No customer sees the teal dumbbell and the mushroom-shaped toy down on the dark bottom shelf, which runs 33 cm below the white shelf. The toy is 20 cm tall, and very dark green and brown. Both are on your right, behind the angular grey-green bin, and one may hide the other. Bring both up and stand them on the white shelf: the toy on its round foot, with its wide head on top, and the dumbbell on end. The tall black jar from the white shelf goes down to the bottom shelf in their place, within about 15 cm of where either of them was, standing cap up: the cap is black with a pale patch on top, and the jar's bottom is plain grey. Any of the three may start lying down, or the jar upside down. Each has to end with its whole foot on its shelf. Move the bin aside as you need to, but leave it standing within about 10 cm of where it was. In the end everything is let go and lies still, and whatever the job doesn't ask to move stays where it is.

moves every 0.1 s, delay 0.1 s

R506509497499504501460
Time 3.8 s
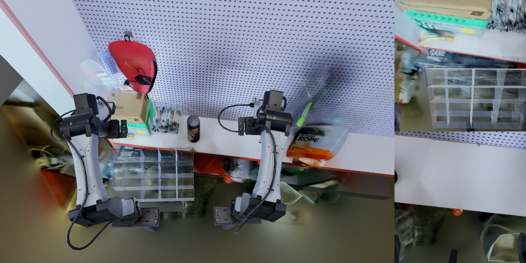C558 R556668361500588548600501499098 L417667357496587549600502503098

R513517495498509501460
R520527492498514502470
R525529491499518502491
R522522493501516501495
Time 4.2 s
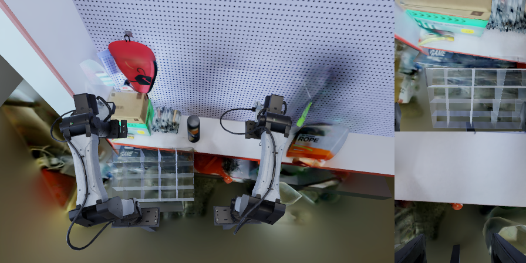C558 R560676359501590543600503491053 L417667357496587549600502503098

R522521494502517501500
R523523494503518500500
R522524493502517500500
R523525492502518500500
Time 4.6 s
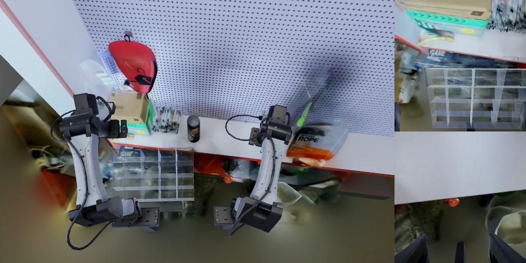C558 R566686355507591540597504474051 L417667357496587549600502503098

R524525493502518500500
R524525493502518500500
R524526492502518500500
R524527492503519500500
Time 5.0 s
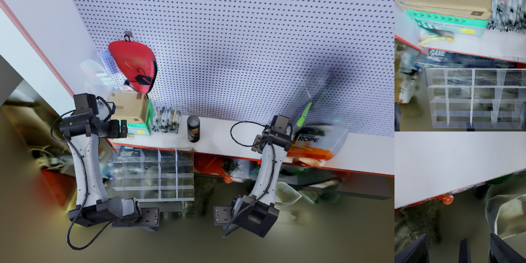C558 R573696350512593536591505458051 L417667357496587549600502503098

R522525491503518499500
R523526490502518499500
R523527490502518499500
R523526490502518499500
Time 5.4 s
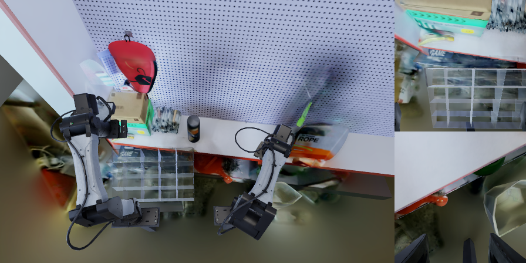C558 R579707346516593532582506442050 L417667357496587549600502503098

R522527489502518499500
R523527488503518498500
R522526488502518498500
R522527487502518498500
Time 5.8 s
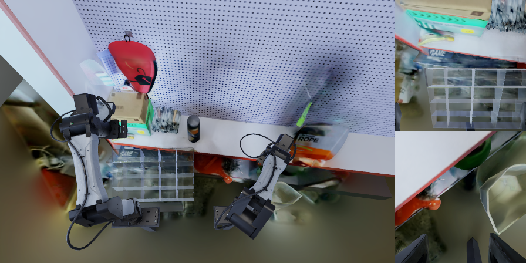C558 R584718340520594527570506429050 L417667357496587549600502503098

R522528487502519498500
R521528487502518498500
R521530484501518498500
R521531484501519498500
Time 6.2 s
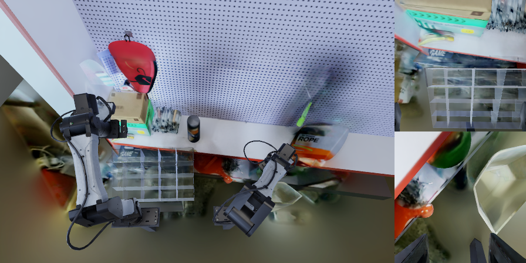C558 R589728334524594523556506417050 L417667357496587549600502503098

R520528485501518498500
R519529483501518498500
R519529481501519497500
R518526482501518497500
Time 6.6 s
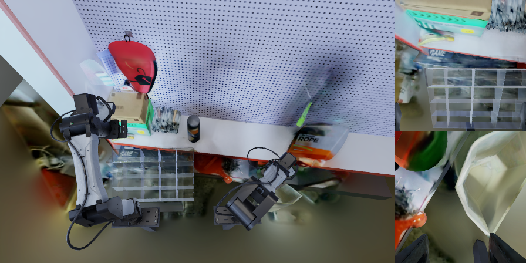C558 R593739328526595517540506409050 L417667357496587549600502503098

R517527480501519497500
R518528479501520497500
R516525480501518497500
R514522481501516497500
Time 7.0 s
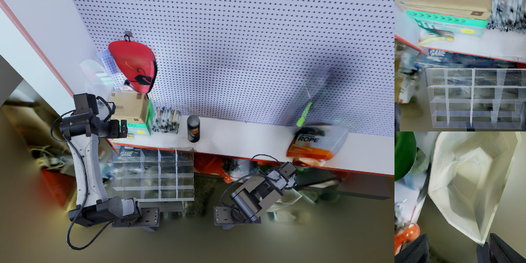C558 R596749320528595511523505403050 L417667357496587549600502503098

R513517484501514496500
R512516485501514496500
R510514486500512497500
R508510489500509497500
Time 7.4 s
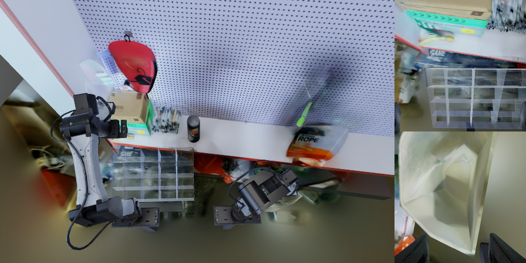C558 R598756314530595508509505401050 L417667357496587549600502503098

R507507491500508497500
R506507491500507498500
R504507490499507498500
R503508489499507499500
